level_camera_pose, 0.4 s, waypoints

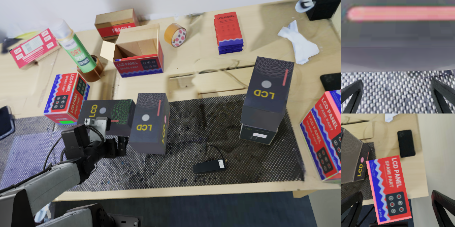R 377 398 234, 6 89 45, 99 -1 -11, 98. L -333 683 300, 9 75 66, 99 -3 -10, 98. Camera 705, -15 86 49, 98 18 0
R594600309506589545599499489098 L417671325509575566599497490098

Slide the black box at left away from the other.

L416668338502573568600498499098
